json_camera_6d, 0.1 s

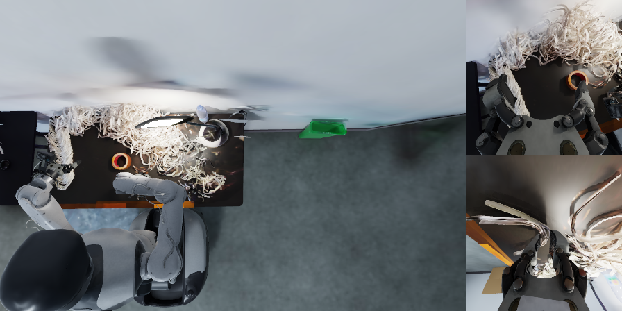R -525 147 1467, 9 3 100, -4 -100 4, 18. L -848 3 1255, 22 -73 65, 96 28 0, 121. Camera 1501, 0 -10 -99
{"right": {"position": [-0.525, 0.147, 1.467], "rotation": [-0.995, 0.040, 0.090, -0.037, -0.999, 0.037], "gripper": 0.018}, "left": {"position": [-0.848, 0.003, 1.255], "rotation": [0.183, -0.622, -0.761, 0.959, 0.284, -0.002], "gripper": 0.121}}

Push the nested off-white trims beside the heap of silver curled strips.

{"right": {"position": [-0.529, 0.149, 1.475], "rotation": [-0.995, 0.040, 0.088, -0.037, -0.999, 0.039], "gripper": 0.003}, "left": {"position": [-0.848, 0.003, 1.255], "rotation": [0.183, -0.622, -0.761, 0.959, 0.284, -0.002], "gripper": 0.121}}
